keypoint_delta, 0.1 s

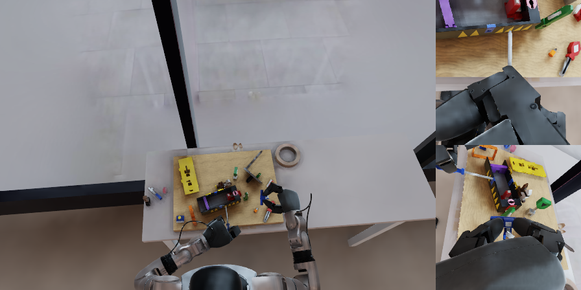R 150 1023 354, -76 59 28, -1 -44 90, 13, tips -11 67 124, -10 88 122, -47 34 57. L 10 1091 257, 34 89 32, 92 -39 10, 11, tips 22 69 118, 27 87 123, 51 33 44. Camera 1173, -2 87 49, 100 2 0

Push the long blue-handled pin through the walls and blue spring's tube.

R500500500499494512500505488t500500500i500500500 L508514500474506511495497507i500500500
